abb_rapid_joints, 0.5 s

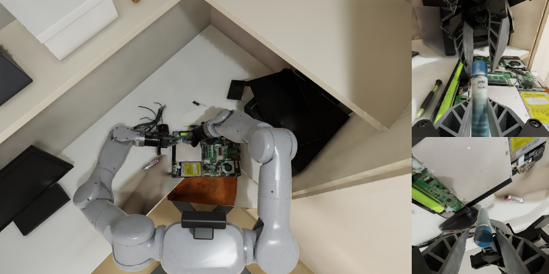R joints -162 90 111 -78 -47 1 -41, 417 100 114, -10 72 -68, -86 28 42, 30. L joints 56 -43 -37 -61 -46 -17 -72, 413 139 83, 6 -95 -30, -100 -8 5, 14. Camera 67 0 1232, 31 1 -95, 4 -100 1
T_ROB_R: MoveAbsJ [-161.8,90.1,111.4,-78.2,-47.2,0.6,-40.5], vmax, fine, tool0;
T_ROB_R: g_MoveTo 30.1;
T_ROB_L: MoveAbsJ [56.2,-42.6,-36.8,-61.5,-45.9,-16.6,-72.4], vmax, fine, tool0;
T_ROB_L: g_MoveTo 14.3;

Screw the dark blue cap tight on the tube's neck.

T_ROB_R: MoveAbsJ [-162.5,89.5,112.4,-77.4,-37.3,-9.4,-39.5], vmax, fine, tool0;
T_ROB_R: g_MoveTo 15.2;
T_ROB_L: g_MoveTo 0.0;
